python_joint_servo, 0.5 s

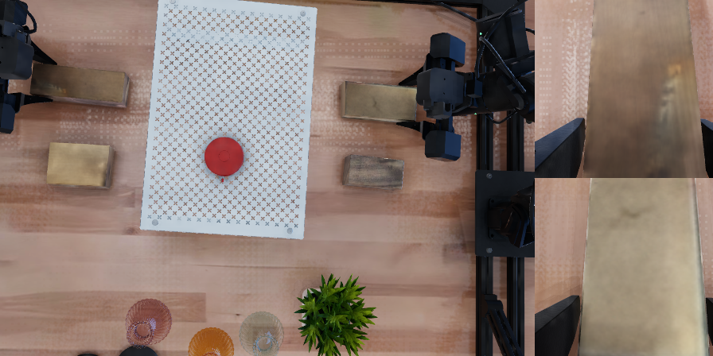R joints -67 80 27 -20 -32 -61, 181 -286 23, 3 59 -81, 100 -4 0, 61. L joints 67 86 32 -23 37 68, 189 275 30, -4 -61 -79, -100 6 0, 53. Camera -4 1 846, 7 -8 -99, 3 -100 8
right.servo_j([-1.168, 1.395, 0.471, -0.349, -0.554, -1.061])
right.gripper.move(0.061)
left.servo_j([1.165, 1.507, 0.559, -0.393, 0.652, 1.181])
left.gripper.move(0.053)

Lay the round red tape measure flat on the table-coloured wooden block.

right.servo_j([-1.205, 1.344, 0.497, -0.455, -0.556, -1.105])
right.gripper.move(0.080)
left.servo_j([1.214, 1.461, 0.594, -0.514, 0.662, 1.241])
left.gripper.move(0.074)
